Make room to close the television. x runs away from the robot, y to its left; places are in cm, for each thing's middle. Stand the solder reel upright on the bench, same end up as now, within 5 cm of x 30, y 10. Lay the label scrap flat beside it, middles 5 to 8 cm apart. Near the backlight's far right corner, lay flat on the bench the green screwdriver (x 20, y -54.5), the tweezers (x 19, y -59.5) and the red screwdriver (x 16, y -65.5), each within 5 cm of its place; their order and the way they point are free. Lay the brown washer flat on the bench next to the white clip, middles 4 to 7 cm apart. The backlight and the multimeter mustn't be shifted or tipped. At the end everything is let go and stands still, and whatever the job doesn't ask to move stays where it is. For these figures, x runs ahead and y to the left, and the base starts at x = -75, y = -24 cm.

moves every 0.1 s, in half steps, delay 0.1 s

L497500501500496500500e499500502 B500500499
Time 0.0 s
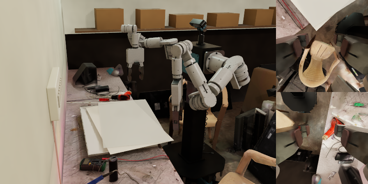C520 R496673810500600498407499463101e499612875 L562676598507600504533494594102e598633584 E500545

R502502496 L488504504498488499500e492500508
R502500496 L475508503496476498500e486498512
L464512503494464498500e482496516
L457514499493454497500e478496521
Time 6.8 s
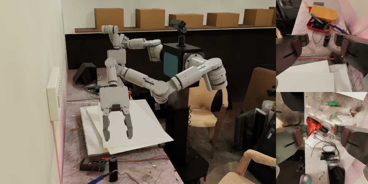C520 R456673793500600498407499464101e460612859 L477667540515571431402501480102e534623599 E500545

B520500500
B520500500
B515500500
B510500500
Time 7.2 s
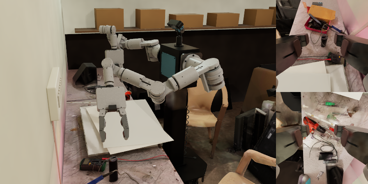C520 R451673791500600498407499464101e455612857 L472667538515571431402501480102e529623597 E500545

B505500500
hold
hold
hold
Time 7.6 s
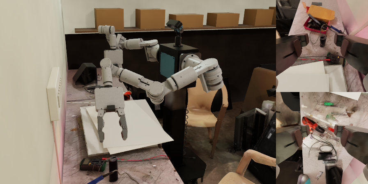C520 R450673791500600498407499464101e454612856 L471667538515571431402501480102e528623596 E500545

L500510494500500500492
L501522487500500500492
L501526487500500500484
L502518490500500500484
L502516490
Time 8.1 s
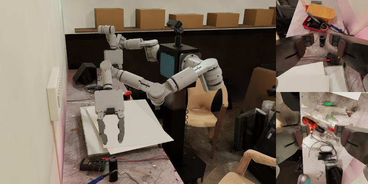C520 R450673791500600498407499464101e454612856 L471671536514571431402501480073e528625595 E500545

L501522487500500500495
L501526487
L502524486
L502524486
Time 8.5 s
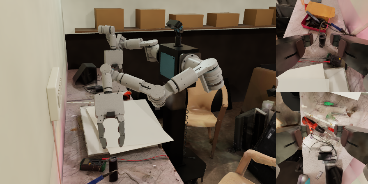C520 R450673791500600498407499464101e454612856 L470675534514571431402500480073e530628594 E500545

L501524487e505522504
L501516492e501518507
L502516494
L500518494
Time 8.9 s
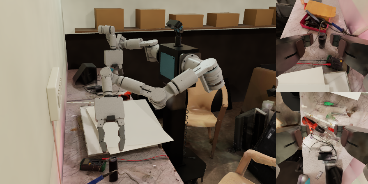C520 R450673791500600498407499464101e454612856 L471679531514570430402500480074e530631594 E500545

L501520492
L502518494
L502516494
L500512494
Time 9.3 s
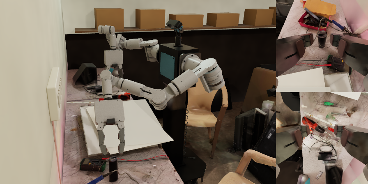C520 R450673791500600498407499464101e454612856 L471683531514571431402500480073e531633593 E500545

L500512494
L502512496
L502510496
L502508496
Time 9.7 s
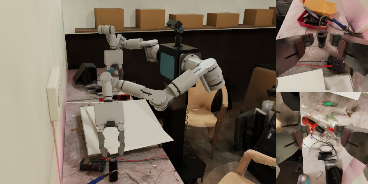C520 R450673791500600498407499464101e454612856 L471686530514571431402500481071e532634593 E500545

L502506496
L501504498
L501506498
L501506498
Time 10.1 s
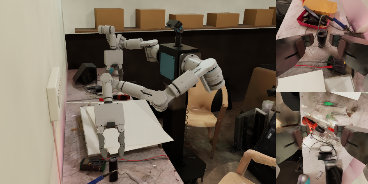C520 R450673791500600498407499464101e454612856 L471687529514571431402500480071e532635593 E500545

L501506498
L501504498e499508508
L501504498e499508508
L500506500
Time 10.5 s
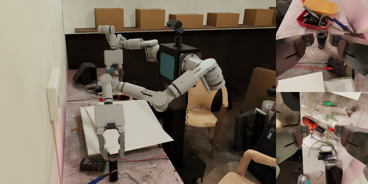C520 R450673791500600498407499464101e454612856 L471688528514570430402500480072e533636593 E500545

L500506500
L501504498
L501504498
L501504498
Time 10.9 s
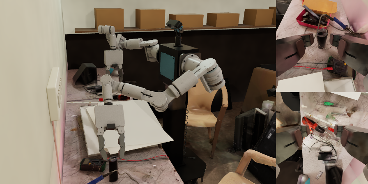C520 R450673791500600498407499464101e454612856 L471689528514570430402500480073e533637593 E500545

L500504500
L501504498
L501504498500500500505
L501504498
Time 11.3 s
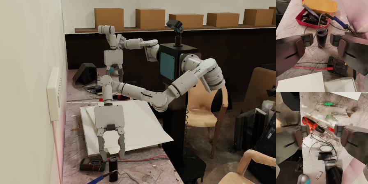C520 R450673791500600498407499464101e454612856 L471690528514571431402500480074e533637593 E500545

hold
hold
hold
hold
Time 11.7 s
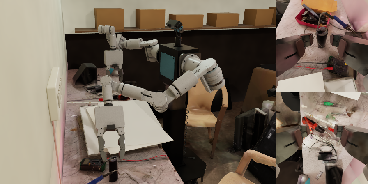C520 R450673791500600498407499464101e454612856 L471690528514571431402500480073e533638593 E500545

hold
hold
hold
hold
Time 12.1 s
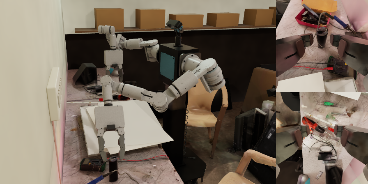C520 R450673791500600498407499464101e454612856 L471690528514571431402500480072e533638593 E500545

hold
hold
hold
hold
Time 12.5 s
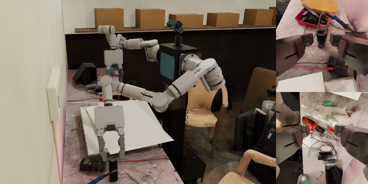C520 R450673791500600498407499464101e454612856 L471690528514571431402500480071e533638593 E500545

hold
L500500500500500500484
L500500500500500500484
L500500500500500500488
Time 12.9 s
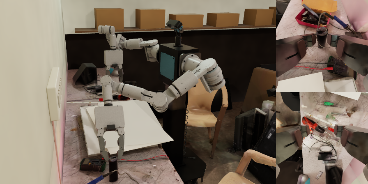C520 R450673791500600498407499464101e454612856 L471690528514571431402500480054e533638593 E500545

L499500502500500500492
L500500500500500500510
hold
L500500500500500500506
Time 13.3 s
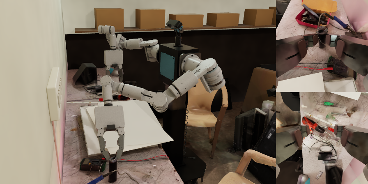C520 R450673791500600498407499464101e454612856 L471690528514570430402500480040e533638593 E500545

hold
hold
hold
hold
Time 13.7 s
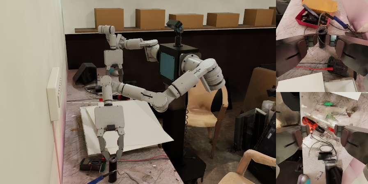C520 R450673791500600498407499464101e454612856 L471690528514570430402500480041e533638593 E500545

hold
hold
hold
hold
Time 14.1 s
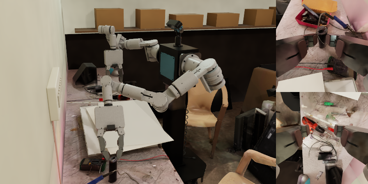C520 R450673791500600498407499464101e454612856 L471690528514570430402500480041e533638593 E500545

hold
hold
hold
hold
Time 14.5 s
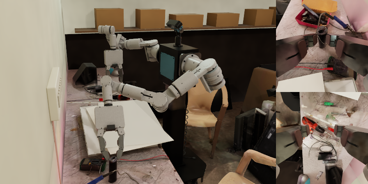C520 R450673791500600498407499464101e454612856 L471690528514570430402500480042e533637593 E500545

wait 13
L500486500
L500474500
L500472500
L500472500
L500482500
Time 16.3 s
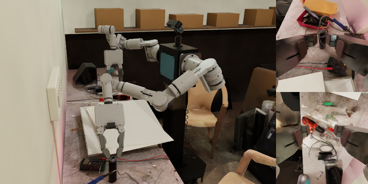C520 R450673791500600498407499464101e454612856 L471686527514570430402500480042e532636593 E500545

L498480499
L500474500
L500472500
L498472499
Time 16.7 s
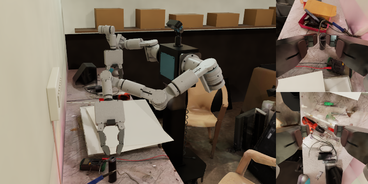C520 R450673791500600498407499464101e454612856 L471682527514570431402500480042e532633593 E500545

L500470500
L499470502
L498472499
L500472500
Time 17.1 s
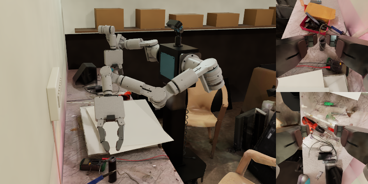C520 R450673791500600498407499464101e454612856 L471676527514570430402500480042e531629593 E500545

L500472500
L500472500e494488510
L500482500e495494511
L499494502
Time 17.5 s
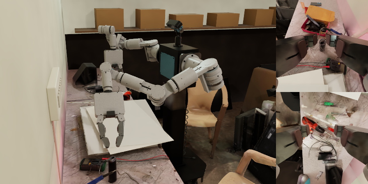C520 R450673791500600498407499464101e454612856 L471671527514571431402500480042e530627593 E500545

hold
hold
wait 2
L500500500500500500532
L500500500500500500532
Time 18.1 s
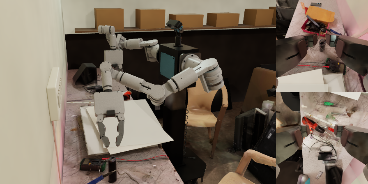C520 R450673791500600498407499464101e454612856 L471670527514570430402500480053e529626594 E500545

L500500500500500500509
hold
L500500500500500500505
hold
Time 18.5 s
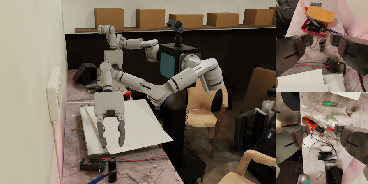C520 R450673791500600498407499464101e454612856 L471670527514570430402500480073e529626594 E500545

hold
hold
hold
hold
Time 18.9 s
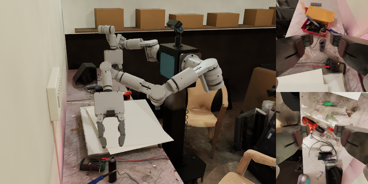C520 R450673791500600498407499464101e454612856 L471670527514570430402500480074e529626594 E500545

hold
hold
hold
hold
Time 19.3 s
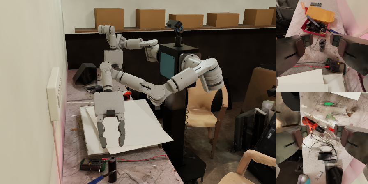C520 R450673791500600498407499464101e454612856 L471670527514570430402500480074e529626594 E500545

hold
hold
hold
hold
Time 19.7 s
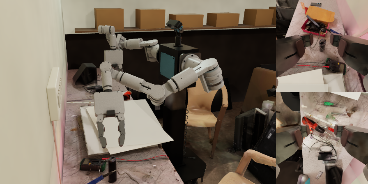C520 R450673791500600498407499464101e454612856 L471670527514570430402500480073e529626594 E500545

hold
L500500500500500500505
hold
hold
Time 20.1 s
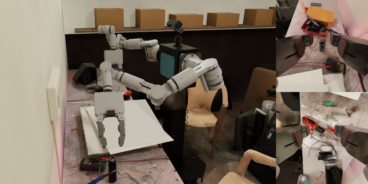C520 R450673791500600498407499464101e454612856 L471670527514570430402500480072e529626594 E500545

hold
hold
hold
hold
